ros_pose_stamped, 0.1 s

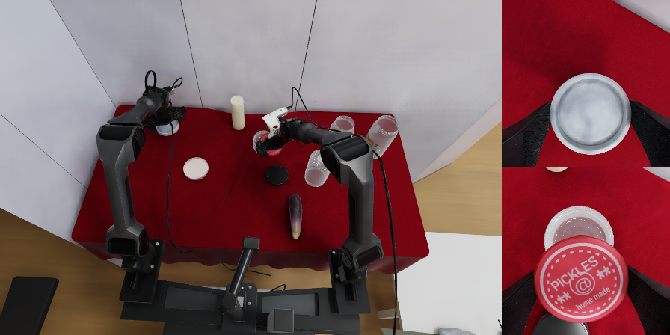R 432 -75 66, 35 25 -90, 57 -82 0, 91. L 500 332 77, 25 15 -96, 50 -87 0, 88. Camera -195 -33 976, 50 3 -87, 5 -100 0
right_pose: {position: {x: 0.4319, y: -0.0748, z: 0.0661}, orientation: {x: -0.931, y: -0.291, z: -0.209, w: 0.066}}
right_gripper: {position: 0.0910}
left_pose: {position: {x: 0.4997, y: 0.3317, z: 0.0765}, orientation: {x: -0.956, y: -0.254, z: -0.140, w: 0.039}}
left_gripper: {position: 0.0880}

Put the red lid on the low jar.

right_pose: {position: {x: 0.4322, y: -0.0746, z: 0.0660}, orientation: {x: -0.931, y: -0.291, z: -0.210, w: 0.066}}
right_gripper: {position: 0.0791}
left_pose: {position: {x: 0.4997, y: 0.3317, z: 0.0766}, orientation: {x: -0.956, y: -0.253, z: -0.140, w: 0.039}}
left_gripper: {position: 0.0752}
